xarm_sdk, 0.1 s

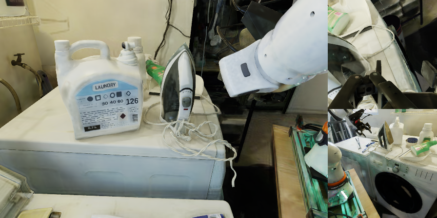R 341 225 174, 27 -76 -59, -94 -6 -34, 64. Camera 334 719 358, 34 -81 -48, -91 -41 4
arm.set_servo_cartesian([341.1, 225.3, 174.1, -149.7, -47.1, -109.5])
arm.set_gripper_position(612)

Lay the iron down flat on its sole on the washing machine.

arm.set_servo_cartesian([358.3, 265.1, 172.0, -154.7, -56.3, -95.5])
arm.set_gripper_position(613)
